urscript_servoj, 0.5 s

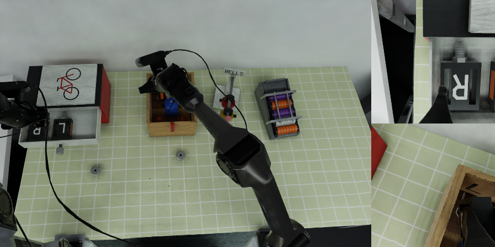R joints 36 136 -126 -9 54 18, 502 28 124, 48 18 -86, 36 -93 0, 18. L joints 15 96 -74 -6 59 18, 360 388 157, 24 0 -97, 3 -100 0, 63. Camera -1 -7 909, 41 -6 -91, -5 -100 4
servoj([0.6238, 2.3732, -2.2065, -0.1639, 0.9408, 0.3095]) # right
rq_move(209) # right
servoj([0.2683, 1.6729, -1.3001, -0.1033, 1.0233, 0.3083]) # left
rq_move(95) # left

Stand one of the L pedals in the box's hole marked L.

servoj([0.6198, 2.3740, -2.2008, -0.1786, 0.9104, 0.3225]) # right
rq_move(244) # right
servoj([0.2688, 1.6729, -1.2976, -0.1032, 1.0232, 0.3083]) # left
rq_move(97) # left
